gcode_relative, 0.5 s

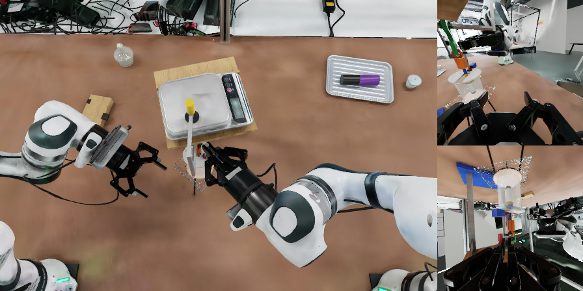R 324 42 306, 75 64 -16, -65 76 5, 9. L 260 184 203, -45 -83 -34, -88 48 0, 88. Camera 3 0 1023, 42 2 -91, 3 -100 -1

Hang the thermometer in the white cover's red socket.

T1 G91 G1 X0.8 Y1.0 Z-12.8 A0.0 B0.0 C0.0 S0.0
T2 G91 G1 X0.0 Y0.0 Z0.0 A0.0 B0.0 C0.0 S87.5
